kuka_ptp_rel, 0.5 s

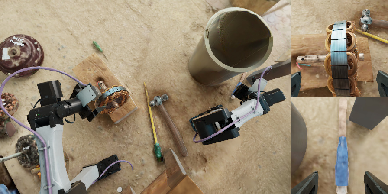R joints -93 54 27 -37 -23 -32, 55 -522 89, 37 -42 -83, -81 -58 -6, 54. L joints -11 88 85 -72 39 61, 286 147 253, 8 -65 -76, -98 -19 6, 90. Camera 109 8 953, 14 -7 -99, -42 -91 0

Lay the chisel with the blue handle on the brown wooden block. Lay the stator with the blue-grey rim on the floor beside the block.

R: PTP_REL {A1 4.01, A2 15.90, A3 -1.76, A4 12.90, A5 1.58, A6 3.72}
R: GRIP(43.0)
L: PTP_REL {A1 -5.66, A2 4.79, A3 -0.93, A4 2.65, A5 -2.77, A6 -5.78}
L: GRIP(67.9)
